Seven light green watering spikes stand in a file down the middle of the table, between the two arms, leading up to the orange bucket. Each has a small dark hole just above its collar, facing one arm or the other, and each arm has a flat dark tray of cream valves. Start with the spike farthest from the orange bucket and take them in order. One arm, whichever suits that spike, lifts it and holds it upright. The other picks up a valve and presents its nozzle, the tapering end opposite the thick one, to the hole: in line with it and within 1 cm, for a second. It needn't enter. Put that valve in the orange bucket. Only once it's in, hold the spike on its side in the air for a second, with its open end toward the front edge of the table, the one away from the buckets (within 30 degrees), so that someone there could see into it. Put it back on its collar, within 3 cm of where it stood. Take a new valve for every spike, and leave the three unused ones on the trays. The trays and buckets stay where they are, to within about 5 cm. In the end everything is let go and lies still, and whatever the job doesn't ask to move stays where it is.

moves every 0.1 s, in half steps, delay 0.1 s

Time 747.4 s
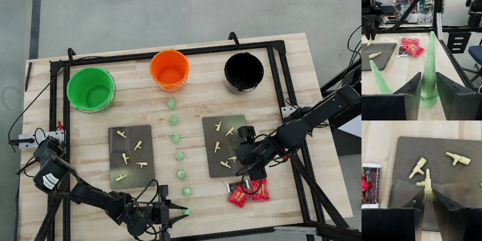C575 R550747280453587487478503598009 L504738233596528505505500400017

R484480485499482501493 L500472500
R482478484499482501493 L501472499
R490486490499488501493 L501482499
R496494496 L501492501
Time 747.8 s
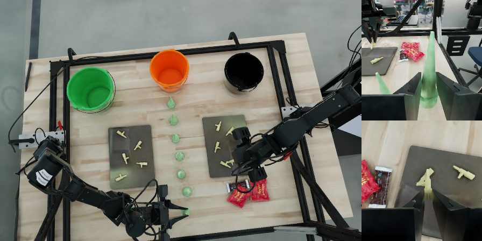C575 R547744277455587481468504595009 L504734233596528505505500400017

hold
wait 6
R493496493500496500493
R471486472499488501493
R445476447497474503493
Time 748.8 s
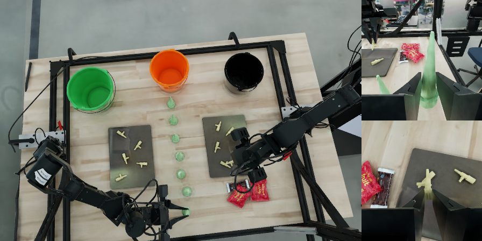C575 R546743276455587480465504594009 L505733233596527505505500400017

R420470424497462506493
R404470409495454510493
R397478405495452513493
R398486409497452514493
